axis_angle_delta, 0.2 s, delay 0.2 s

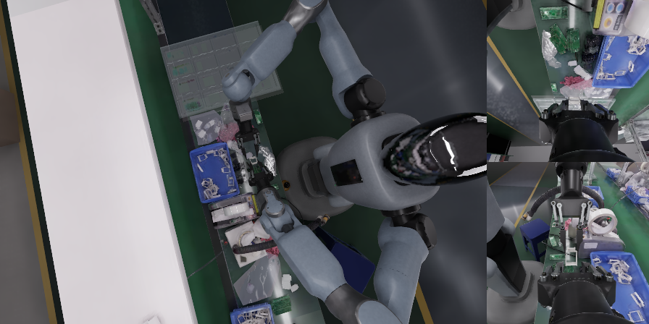R 357 -166 207, 0 71 -71, 100 0 0, 41. L 355 -136 218, 0 -71 -70, 100 0 0, 27. Camera 436 -23 1200, -4 -13 -99, -96 27 0

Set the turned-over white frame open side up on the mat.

right position: -0.3 0.6 -0.4; rotation: 0.51 0.51 0.69 0.4; gripper: 4.1
left position: 0.0 0.0 0.0; gripper: 2.0
